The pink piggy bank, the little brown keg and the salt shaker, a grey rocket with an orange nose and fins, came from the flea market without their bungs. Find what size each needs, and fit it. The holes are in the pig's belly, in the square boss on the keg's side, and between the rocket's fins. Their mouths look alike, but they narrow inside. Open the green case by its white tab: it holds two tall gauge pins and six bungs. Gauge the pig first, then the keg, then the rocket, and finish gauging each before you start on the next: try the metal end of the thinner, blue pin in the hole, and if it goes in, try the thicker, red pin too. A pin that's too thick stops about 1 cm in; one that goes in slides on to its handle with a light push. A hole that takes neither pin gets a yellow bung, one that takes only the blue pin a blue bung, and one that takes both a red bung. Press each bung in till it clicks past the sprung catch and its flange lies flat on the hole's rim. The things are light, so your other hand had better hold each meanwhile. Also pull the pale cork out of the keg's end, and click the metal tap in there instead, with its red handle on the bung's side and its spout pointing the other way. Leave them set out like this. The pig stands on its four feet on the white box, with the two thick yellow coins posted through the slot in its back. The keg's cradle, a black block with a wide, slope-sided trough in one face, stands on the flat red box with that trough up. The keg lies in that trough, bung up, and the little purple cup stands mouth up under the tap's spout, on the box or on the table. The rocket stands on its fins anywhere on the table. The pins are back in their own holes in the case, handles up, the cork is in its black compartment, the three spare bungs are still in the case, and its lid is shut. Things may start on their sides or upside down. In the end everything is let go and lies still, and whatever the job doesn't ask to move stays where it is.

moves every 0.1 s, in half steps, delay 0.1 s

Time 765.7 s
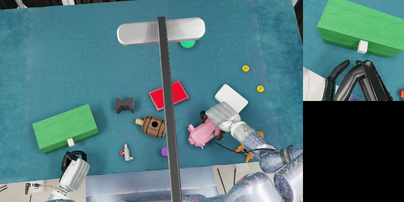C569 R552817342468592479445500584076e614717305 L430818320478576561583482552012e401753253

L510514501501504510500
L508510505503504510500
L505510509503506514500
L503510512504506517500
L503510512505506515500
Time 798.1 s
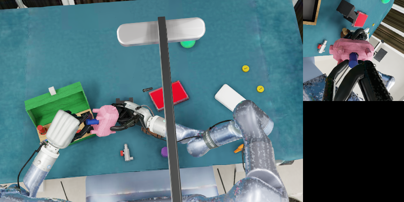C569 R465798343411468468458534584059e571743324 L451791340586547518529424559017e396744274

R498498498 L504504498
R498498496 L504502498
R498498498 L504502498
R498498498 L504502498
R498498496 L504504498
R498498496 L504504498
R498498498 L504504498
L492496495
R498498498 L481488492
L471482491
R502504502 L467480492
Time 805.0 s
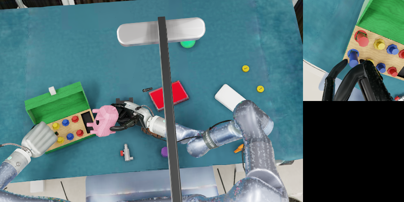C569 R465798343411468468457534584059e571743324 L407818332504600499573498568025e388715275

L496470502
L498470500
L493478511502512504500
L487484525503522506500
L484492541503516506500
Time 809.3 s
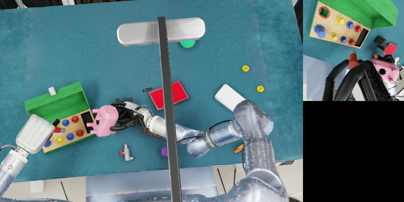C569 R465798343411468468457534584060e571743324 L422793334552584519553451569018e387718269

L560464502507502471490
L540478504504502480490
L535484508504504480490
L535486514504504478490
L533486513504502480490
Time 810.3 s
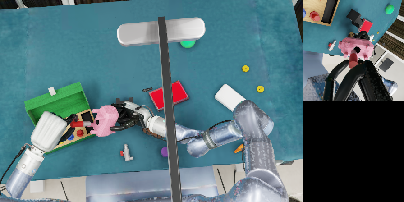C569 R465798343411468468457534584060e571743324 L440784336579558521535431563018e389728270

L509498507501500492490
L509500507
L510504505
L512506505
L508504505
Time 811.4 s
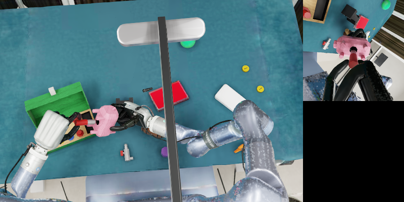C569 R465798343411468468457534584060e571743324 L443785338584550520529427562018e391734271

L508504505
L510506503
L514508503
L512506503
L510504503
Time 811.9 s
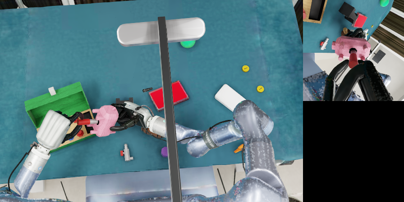C569 R465798343411468468457534584060e571743324 L445787339586548519527426561018e393738272

L510506503
L510506505
L510506503
L510504503
L512504503
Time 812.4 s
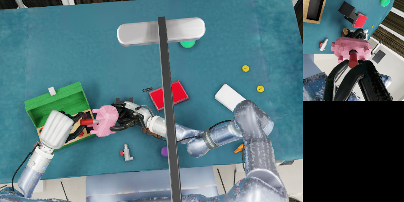C569 R465798343411468468457534584060e571743324 L447788339586548519527426562018e394740272

L512504503
L514506503
L514506503
L514506503
L512504503
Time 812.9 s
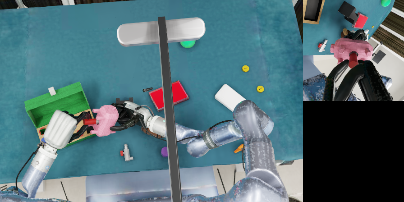C569 R465798343411468468458534584060e571743324 L449790340586548520527426562018e395741273

L512504503
L512504503
R498498496 L514506501
R497498494 L500500500500500500490
R495496493 L500500500
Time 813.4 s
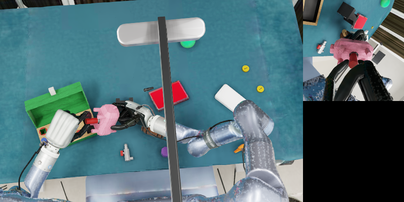C569 R466799344410468469458535584060e571743324 L450791341586548521527426561018e395742273

R495496493
R495498493
R497498494
R497498494 L492494497
R497498494 L482486496
R496498498 L474482495
L470480497
R502504502 L470480495
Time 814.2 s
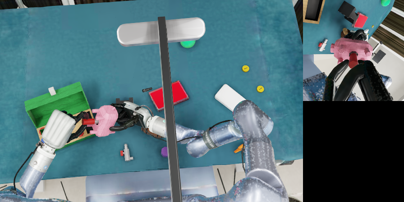C569 R465798343411468467457534584060e570743324 L447788339586548519527426562018e394739272

R502504502 L470480495
L464482494499496510490
L458482494496494520490
L446490494493492527490
L436500497493492531490
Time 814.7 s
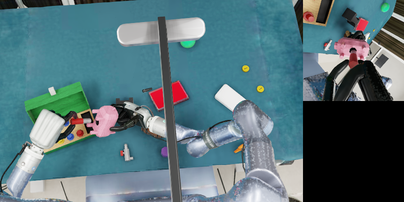C569 R465798343411468467457534584060e570743324 L438784338580556521532429563018e390730271

L430516501491492533490
L431526505490492535490
L460518502494496521490
L463522504494498517490
L451536509491498525490
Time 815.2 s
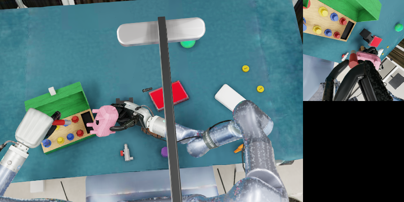C569 R465798343411468467457534584060e570743324 L424788338562575521544444570018e387718270

L459528508494498521490
L463528508492500521490
L455542511489502529490
L465530510494500521490
L469530509492500521490
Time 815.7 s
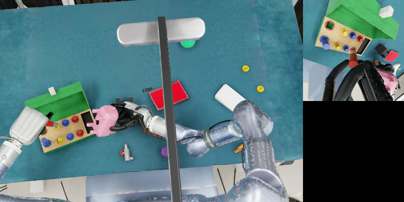C569 R465798343411468468457534584060e570743324 L413797341545588515555460573018e387715272

L465538508489502525490
L471528507492502519490
L479524506492502519490
L479526506492502521490
L481522506492502517490
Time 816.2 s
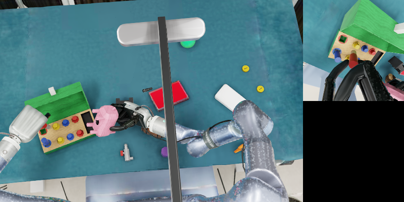C569 R465798343411468468457534584060e570743324 L406804342527596508562476575018e388713275

L488516503495502512490
L492512503495504514490
L494514501494504517490
L494512503494502517490
L494512501493502513490
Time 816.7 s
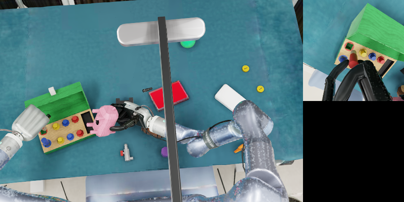C569 R465798343411468468457534584060e570743324 L404809343513599502567490574018e389710278

L496506504495500508490
L498506502
L498510500
L500508502
hold
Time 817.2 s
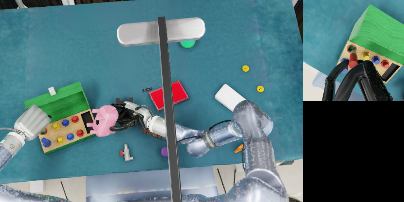C569 R465798343411468468457534584060e570743324 L403811343509600499567495574018e389709280

hold
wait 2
L498500498501500508490
L496500498502500516490
L496506496501500510490
L496510498
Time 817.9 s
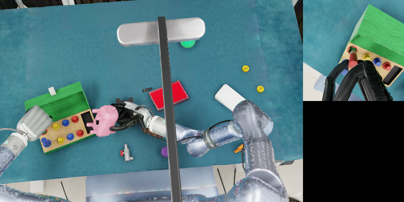C569 R465798343411468468457534584060e570743324 L403811343502600500568499573018e389709279

L498512498
L500510498
L500510500
L500510500
L500512498
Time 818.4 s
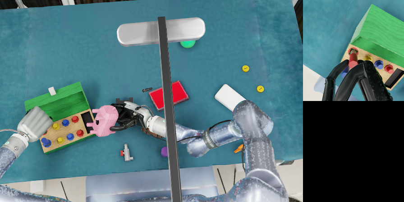C569 R465798343411468468457534584060e570743324 L402814343501600500568499574018e389711279

L500514498
L500508498
L500508498
L500512498
L500512498
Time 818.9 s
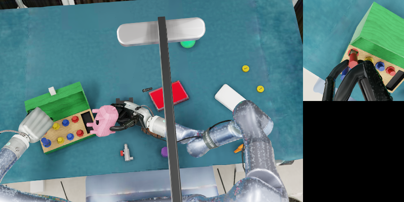C569 R465798343411468468457534584060e570743324 L402817343501600500568499574018e389714279

L500512500
L500514500
L500512498
L500506498
hold
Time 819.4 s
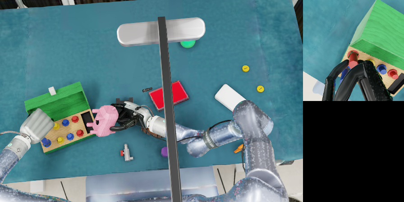C569 R465798343411468468457534584060e570743324 L402819343501600500568499574018e389717279

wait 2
L500502498500500500519
L500500498500500500519
L500496498500500500514
L500490498500500500505
L496480500
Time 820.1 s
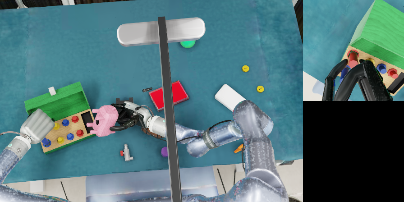C569 R465798343411468468457534584060e570743324 L403819343501600500568499574024e389716279

L496474502
L498472502
L500470502
L510466503489496489500
L522462504480492478500
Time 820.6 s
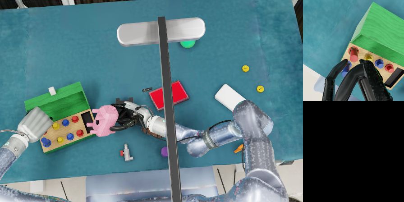C569 R465798343411468468457534584060e570743324 L403813342504600498567499574025e390710280

L539466508478492478500
L556474506476492477500
L566490503476490475500
L566502499480490476500
L541506496488494485500
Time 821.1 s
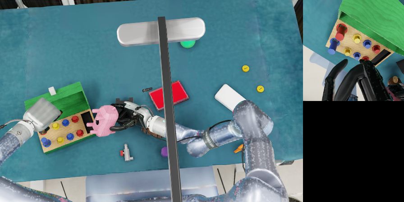C569 R465798343411468468457534584060e570743324 L416807343528594480559500581025e393700286

L541518496488494485500
L551530495484490476500
L541522496490494483500
L530524499490494485500
L536530502486492476500
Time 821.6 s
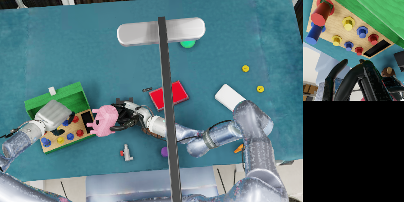C569 R465798343411468468457534584060e570743324 L427812342545585472553500585025e394705289

L528524499492496485500
L520518500492496483500
L522520502487490472500
L518526498492496485500
L513524493
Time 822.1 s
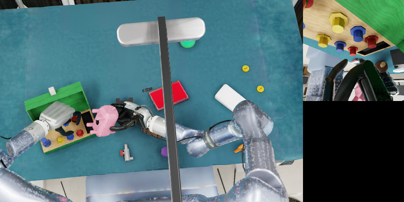C569 R465798343411468468457534584060e570743324 L433818342562571467547500588025e395713293

L507514495
L504512496
L504512498
L504514496
L502510498
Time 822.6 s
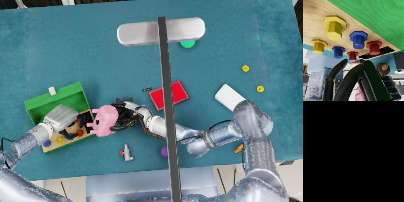C569 R465798343411468468457534584060e570743324 L435823341562571466547500588025e396717293

L504510498
L504512498
L504508498
L500502500500500500471
L500500502500500500471
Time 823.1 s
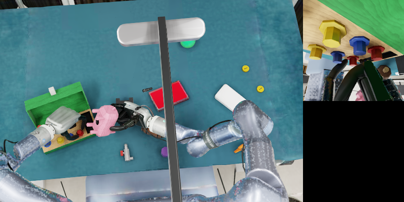C569 R465798343411468468457534584060e570743324 L436825340562571466547500588019e396720293

L500500500500500500491
L500500500500500500491
L500500500500500500491
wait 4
L500488500
L500478500
L500472502
L500472502
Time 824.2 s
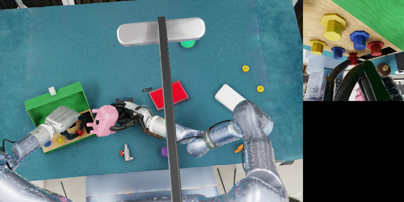C569 R465798343411468468457534584060e570743324 L436822340562570466547500588014e396717293

L500462502499490488491
L498454500499482476491
L496448496497478472491
L499446492497478472491
L499442492497478472491
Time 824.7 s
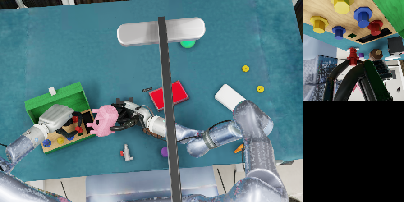C569 R465798343411468468457534584060e570743324 L437811340577558474535495593014e393712289

L499438494497476472491
L499438494497476472491
L497440494497478472491
L497446494497478472491
L499448494499478472491
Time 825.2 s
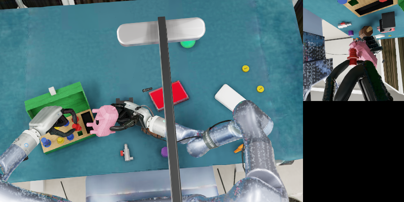C569 R465798343411468468457534584060e570743324 L438796338594533490514492599014e390708282

L502456496497478472491
L504462498497476470491
L508470499497476470491
L514478499497478470491
L522488504497478470491
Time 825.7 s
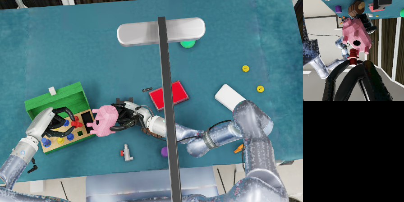C569 R465798343411468468457534584060e570743324 L439786337599507509492494599014e389710276

L526496505497478470491
L524504504497482476491
L520508504498488482491
L516506504499490486491
L512506503499492488491
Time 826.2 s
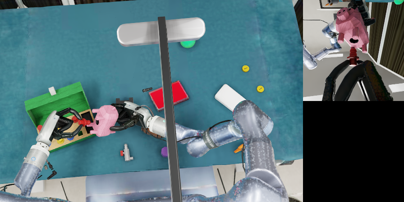C569 R465798343411468468457534584060e570743324 L445786338596487524476500597014e388719274

L508504503499494492491
L508504503
L510506505
L510506503
L506502503
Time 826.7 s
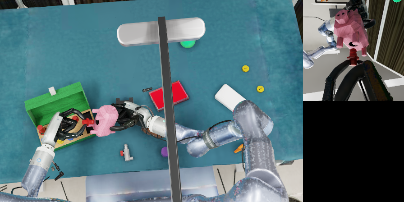C569 R465798343411468468457534584060e570743324 L448788339595482527473502596014e389723273

hold
hold
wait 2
L506504501
L510506503502498500491
L508504503
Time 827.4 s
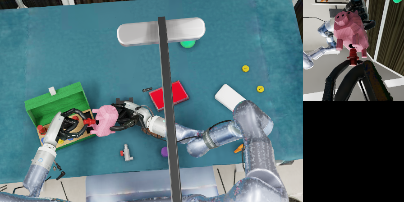C569 R465798343411468468457534584060e570743324 L449788339595482527473502596014e389725273

L506504503
L508508503
L508506501
L508506503
L510506503
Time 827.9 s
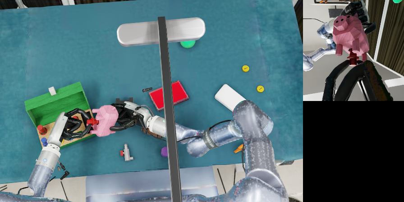C569 R465798343411468468457534584060e570743324 L451790340594482528472501596014e390728274

L508504503
L506504503
L508506503
L510508501
L510508503
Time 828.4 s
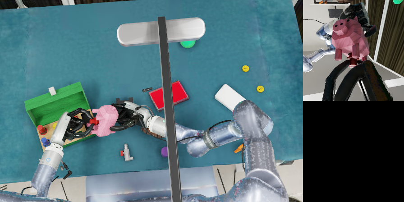C569 R465798343411468468457534584060e570743324 L453791340594482528472501596014e390730274

L510506503
L510506501
L510506503
L512508501
R498498496 L514508499
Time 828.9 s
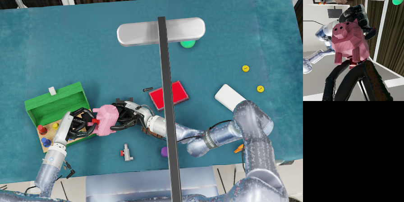C569 R465799344411468468458535584060e571743324 L455792341594482528471501596014e391732274

R497496494 L514508499
R495494493 L500500500500500500491
R495492491 L500500500
R493492491
R495494491
R495494491
R493494491
R493494491 L498500498500500500519
R495494491 L496500498500500500519
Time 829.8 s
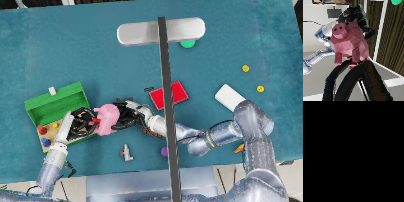C569 R466799344410469469459535584060e571743324 L455793342594482529471500596014e391733274

R495494491 L492498497500500500509
R498498498 L490498497500500500505
R504500500510502485490 L483496494
R510502505517504472490 L475494491
R526500517513510469490 L471490493
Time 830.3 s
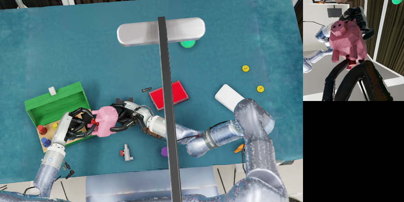C569 R465798342409477466460532586060e571740326 L453792341594481529471501596020e391731274

R539500526515514467490 L471492493
R555502536515516467490 L481496494
R560504538513514467490 L492500497
R568506539513516469490
R570504538513516471490
